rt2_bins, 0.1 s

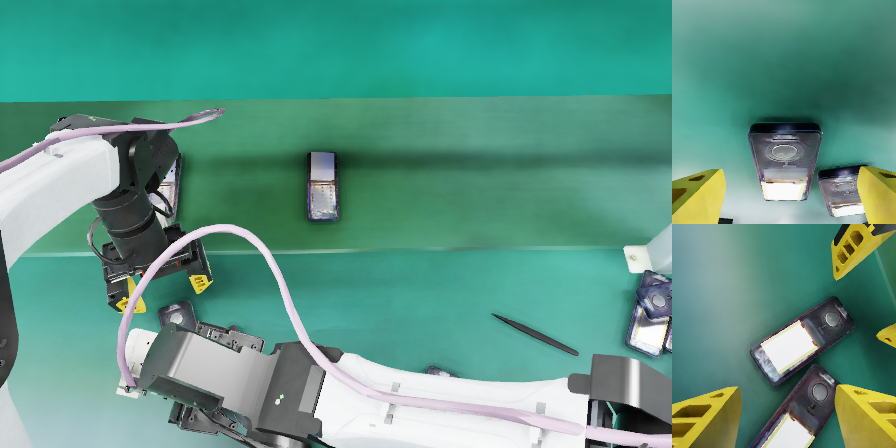R 163 157 106, 31 54 -78, 95 -25 21, 50. L 277 215 47, -33 -12 -94, 34 -94 0, 68. Camera 13 0 763, 45 -1 -89, -2 -100 0

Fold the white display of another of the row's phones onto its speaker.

0 128 128 128 128 128 128 121 128 128 124 127 131 128 70
